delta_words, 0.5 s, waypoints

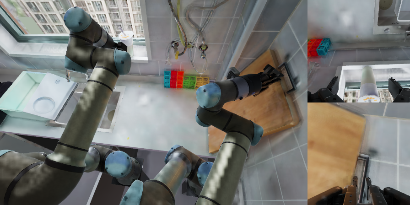R 421 477 388, 93 13 34, 8 -98 17, 16. L -229 526 640, 10 85 52, -98 0 19, 87. Camera 983, -6 85 53, 100 7 0

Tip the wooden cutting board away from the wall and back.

R right 9 up 5 near 5 tipaway 10 cw 4 open 1 L right 0 open 1
